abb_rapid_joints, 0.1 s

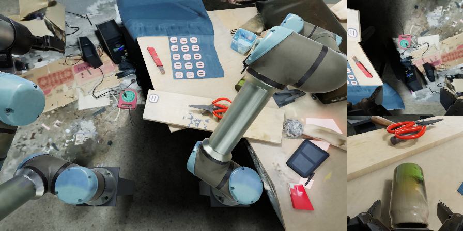R joints 57 -47 75 -73 -85 7, 522 -430 38, -53 47 -71, 67 75 0, 88. L joints 72 -126 111 -103 -81 -16, 378 339 424, 47 1 -88, -1 100 1, 88. Camera -17 -35 898, 36 -1 -93, 0 -100 1
T_ROB_R: MoveAbsJ [56.7,-46.9,74.6,-73.4,-84.6,6.9], vmax, fine, tool0;
T_ROB_R: g_MoveTo 87.6;
T_ROB_L: MoveAbsJ [72.0,-125.8,111.4,-103.1,-81.5,-15.9], vmax, fine, tool0;
T_ROB_L: g_MoveTo 87.6;

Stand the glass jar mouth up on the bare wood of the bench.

T_ROB_R: MoveAbsJ [56.8,-47.4,75.8,-74.3,-84.4,7.0], vmax, fine, tool0;
